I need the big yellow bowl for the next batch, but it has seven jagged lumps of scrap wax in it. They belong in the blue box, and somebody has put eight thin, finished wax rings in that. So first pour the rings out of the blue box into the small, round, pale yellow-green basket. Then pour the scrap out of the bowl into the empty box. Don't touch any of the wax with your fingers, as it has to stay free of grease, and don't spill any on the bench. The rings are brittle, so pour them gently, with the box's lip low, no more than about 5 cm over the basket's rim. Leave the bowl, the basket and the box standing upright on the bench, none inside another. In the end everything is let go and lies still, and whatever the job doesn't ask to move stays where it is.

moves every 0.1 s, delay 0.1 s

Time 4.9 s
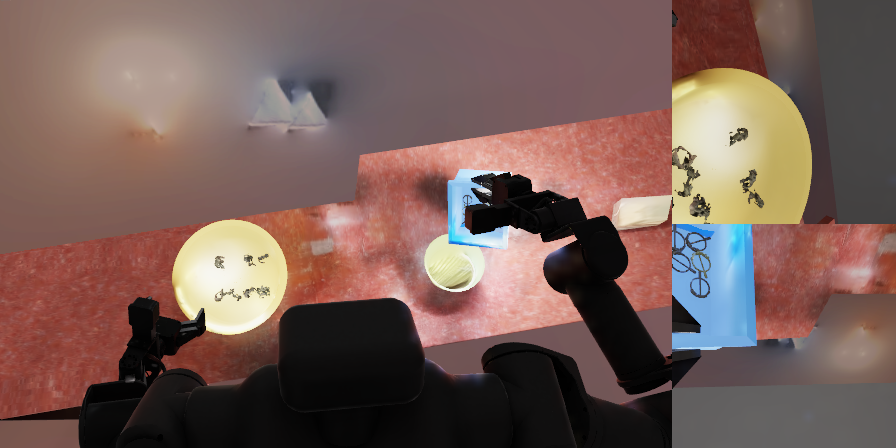C571 R572763364466571561492433573013e620724249 L416793311518560578598499479107e427729191

R508501500503501498490
R504501500
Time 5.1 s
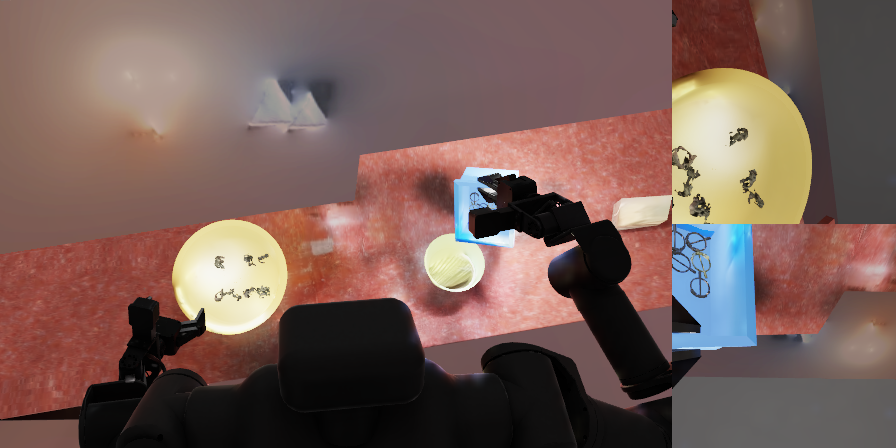C571 R574764364467570563491431572013e620723247 L416793311518560578598499479107e427729191

hold
hold
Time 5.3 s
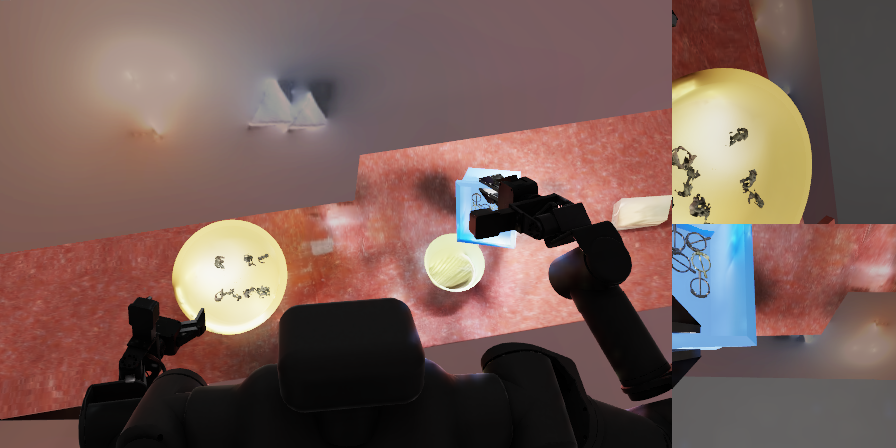C571 R574764364467570564491431572013e620723247 L416793311518560578598499479107e427729191

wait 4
R499500497503500498490
R497501495505500496490
R491506485509500493490
